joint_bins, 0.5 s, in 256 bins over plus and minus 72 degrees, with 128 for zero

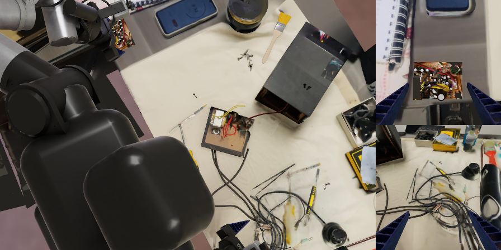R joints 49 -22 15 -142 -8 30 -88, 235 -212 98, 79 14 -59, 16 -99 -2, 103. L joints 48 69 1 -114 51 24 78, 160 460 15, 42 -2 -91, -6 -100 0, 103. Camera 109 -68 1410, 8 15 -99, 88 -47 0

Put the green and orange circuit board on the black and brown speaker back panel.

128 128 128 128 128 128 128 255 128 128 128 128 128 128 128 120
